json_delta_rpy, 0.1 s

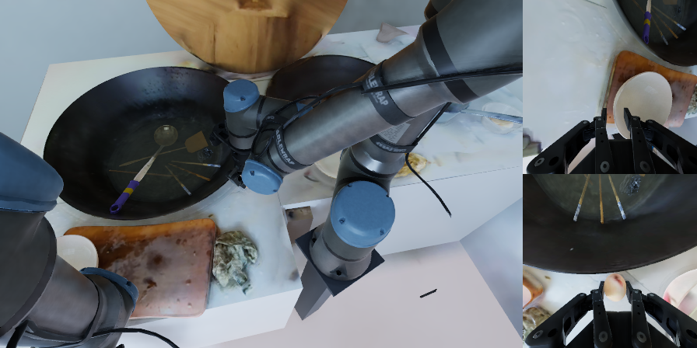R 307 -212 23, 0 0 -100, 35 -94 0, 44. L 292 353 91, -8 -32 -94, -24 -91 33, 37. Camera -122 -1 716, 50 -30 -81, -52 -86 0

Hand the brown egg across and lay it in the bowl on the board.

{"right": {"position": {"x": -0.2, "y": -0.1, "z": 10.3}}, "left": {"position": {"x": 1.5, "y": 3.3, "z": 17.8}, "rotation": {"roll": -0.4, "pitch": -0.3, "yaw": -0.4}, "grip": 0.41}}
